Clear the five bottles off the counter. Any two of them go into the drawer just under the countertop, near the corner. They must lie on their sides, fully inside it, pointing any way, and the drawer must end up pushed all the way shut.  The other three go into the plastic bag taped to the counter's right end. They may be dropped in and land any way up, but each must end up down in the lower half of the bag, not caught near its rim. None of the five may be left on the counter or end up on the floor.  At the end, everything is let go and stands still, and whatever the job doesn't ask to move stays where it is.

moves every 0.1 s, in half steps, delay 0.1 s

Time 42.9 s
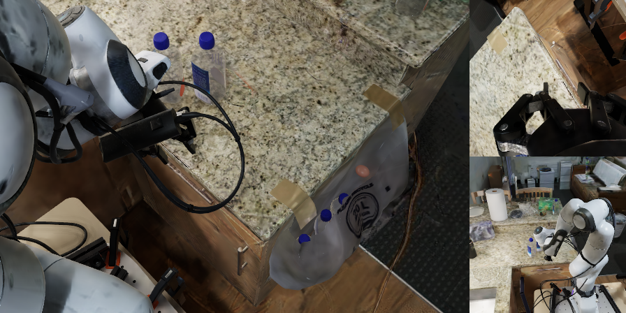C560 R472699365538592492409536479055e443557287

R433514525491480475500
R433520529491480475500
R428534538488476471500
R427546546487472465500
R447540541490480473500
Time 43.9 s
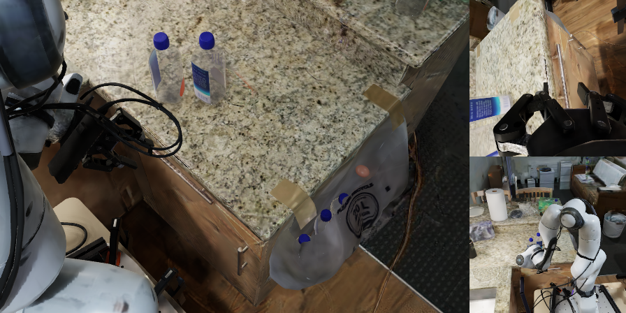C560 R454708371570572503438562453055e441562311

R478580535514492470500
R490570534517496474500
R498564533519496473500
R499552526515498478500
R501546522513500480500
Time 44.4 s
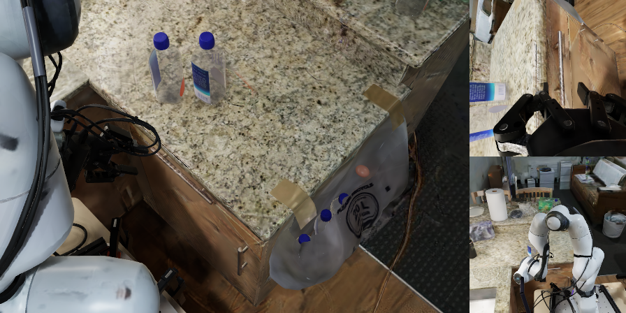C560 R450721375581556516456578456055e437575332

R503540522514500482500
R505536522514500484500
R505534520514500486500
R504534516512500486500
R504532516512500486500
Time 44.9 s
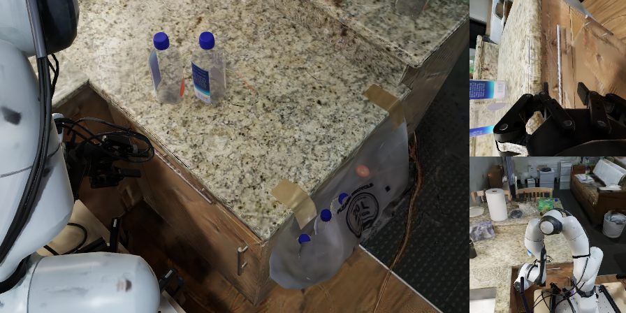C560 R450726376585548521462584462055e433583339

R504532516510500485500
R504528514508500487500
R504522514507500489500
R506518513503500492500
R506512513503500494500
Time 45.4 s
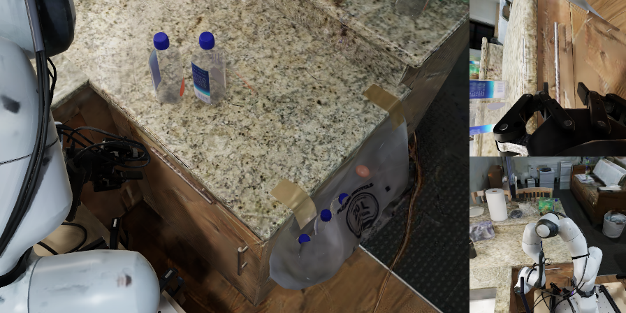C560 R450729376587543523466588467055e430588343

R506510511
R506508511
R503508508
R501508504
R500506502
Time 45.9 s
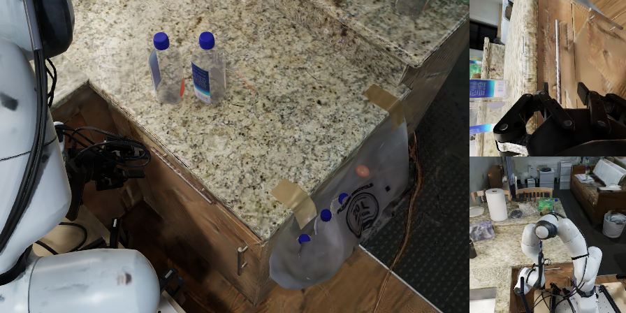C560 R451730378588541524468589468055e429590344

hold
hold
hold
hold
hold
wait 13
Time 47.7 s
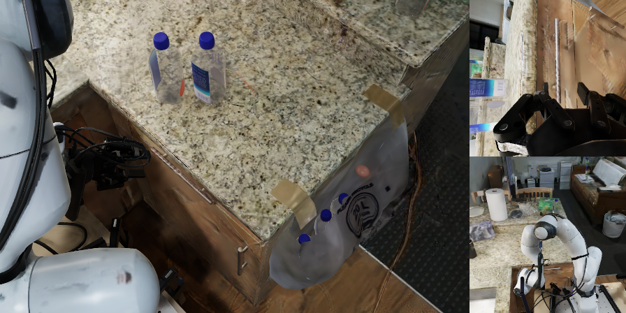C560 R451731378589540524469589468055e428591344

hold
R514508502502500498483
R529516508503500496483
R529516508503500496486
R535524507503500496495
